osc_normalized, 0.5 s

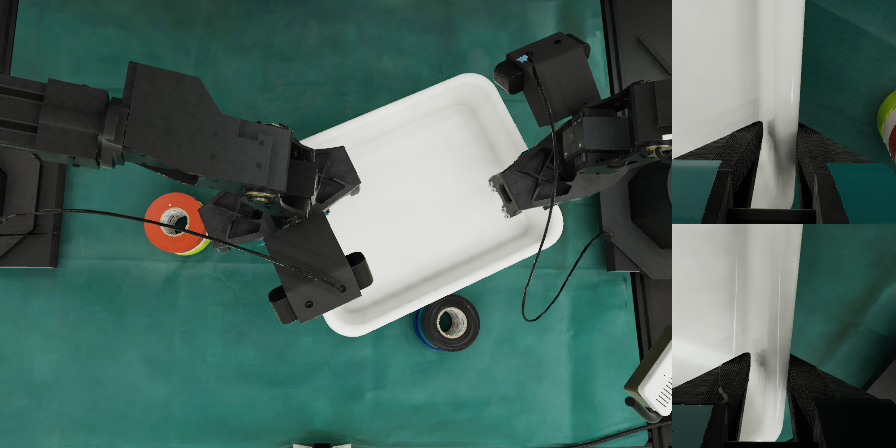R 1 -247 118, 0 0 -100, 42 -91 0, 17. L -35 40 123, 0 -1 -100, -42 91 -1, 15. Camera -137 3 676, 16 -3 -99, 1 -100 3

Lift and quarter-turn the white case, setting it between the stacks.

[0.166, 0.320, -0.007, -0.008, -0.002, 0.506, 1.00, -0.386, 0.170, -0.053, 0.026, 0.019, 0.506, 1.00]
